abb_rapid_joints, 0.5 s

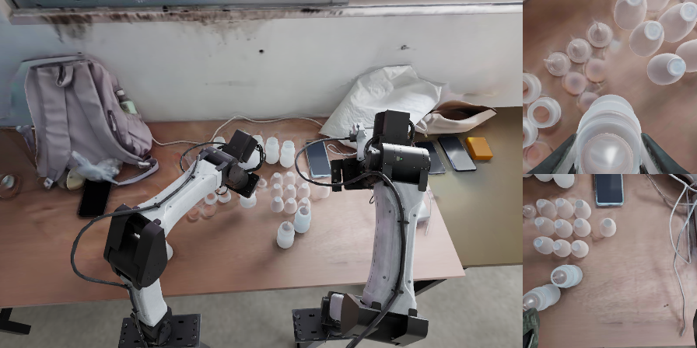R joints -13 76 99 -85 -5 -12, 267 -276 325, 48 -2 -88, 0 -100 2, 98. L joints -34 105 89 -51 0 0, 363 -12 150, 32 -21 -92, -56 -83 0, 38. Camera -116 -43 933, 55 -2 -83, -5 -100 -1
T_ROB_R: MoveAbsJ [-13.3,75.6,98.7,-84.8,-5.2,-12.0], vmax, fine, tool0;
T_ROB_R: g_MoveTo 98.2;
T_ROB_L: MoveAbsJ [-34.0,105.4,89.2,-51.0,-0.3,0.2], vmax, fine, tool0;
T_ROB_L: g_MoveTo 37.9;

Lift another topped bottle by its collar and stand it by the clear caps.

T_ROB_L: MoveAbsJ [-35.6,107.4,85.8,-44.7,-0.3,0.6], vmax, fine, tool0;
T_ROB_L: g_MoveTo 33.1;
